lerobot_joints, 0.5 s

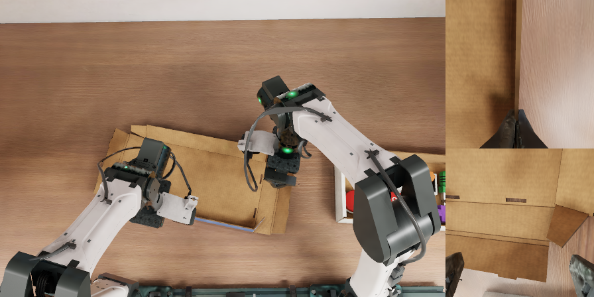R joints 26 111 83 -70 -6 -52, 291 -95 73, -17 4 -98, 96 -23 -17, 90. L joints -15 80 42 -50 0 87, 202 192 36, 0 0 -100, -98 22 0, 3. Camera 33 30 886, 35 1 -94, -1 -100 -1
{"right_j1.pos": 25.5, "right_j2.pos": 111.2, "right_j3.pos": 83.4, "right_j4.pos": -69.6, "right_j5.pos": -5.9, "right_j6.pos": -52.0, "right_grip.pos": 95, "left_j1.pos": -14.7, "left_j2.pos": 80.4, "left_j3.pos": 41.6, "left_j4.pos": -49.6, "left_j5.pos": 0.1, "left_j6.pos": 86.7, "left_grip.pos": 3}

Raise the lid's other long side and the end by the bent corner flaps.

{"right_j1.pos": 7.1, "right_j2.pos": 95.2, "right_j3.pos": 62.4, "right_j4.pos": -50.1, "right_j5.pos": -20.2, "right_j6.pos": -66.2, "right_grip.pos": 95, "left_j1.pos": -14.8, "left_j2.pos": 81.3, "left_j3.pos": 40.5, "left_j4.pos": -48.9, "left_j5.pos": -0.3, "left_j6.pos": 86.5, "left_grip.pos": 0}
